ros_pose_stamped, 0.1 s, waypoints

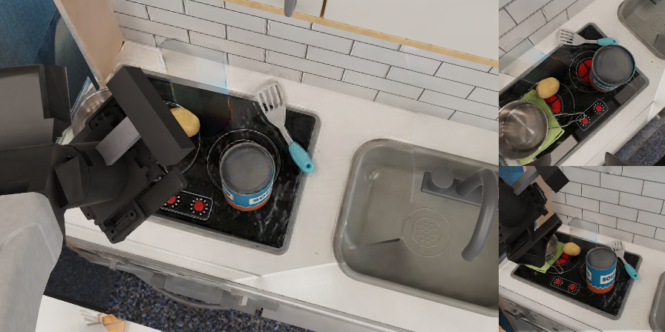R 303 72 114, 43 -32 -85, -64 -76 -4, 63. Camera 164 -102 814, 27 7 -96, 26 -97 0
pose: {position: {x: 0.3029, y: 0.0718, z: 0.1138}, orientation: {x: 0.900, y: -0.336, z: 0.268, w: 0.075}}
gripper: {position: 0.0625}

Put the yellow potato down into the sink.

pose: {position: {x: 0.3872, y: 0.0856, z: 0.0919}, orientation: {x: 0.895, y: -0.344, z: 0.275, w: 0.073}}
gripper: {position: 0.0646}
